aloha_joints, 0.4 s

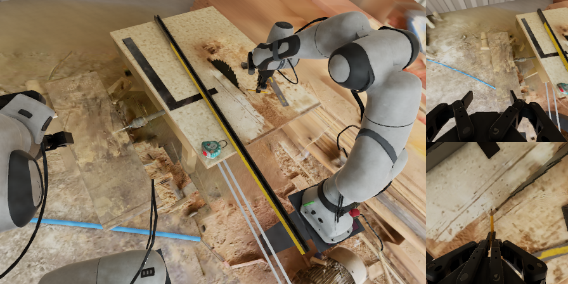R joints 13 27 -15 -116 13 140 -75, 590 -400 70, -3 3 -100, 89 -45 -4, 6. L joints -10 -67 19 -161 21 122 -5, 344 449 397, 47 1 -88, -1 -100 -1, 88. Camera -75 253 992, 43 -30 -85, -39 -91 12
[-0.181, -1.178, 0.324, -2.810, 0.358, 2.137, -0.095, 0.99, 0.219, 0.471, -0.256, -2.027, 0.222, 2.438, -1.302, 0.07]

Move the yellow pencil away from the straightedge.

[-0.181, -1.178, 0.324, -2.810, 0.358, 2.137, -0.095, 1.00, 0.233, 0.453, -0.273, -2.029, 0.190, 2.396, -1.277, 0.00]
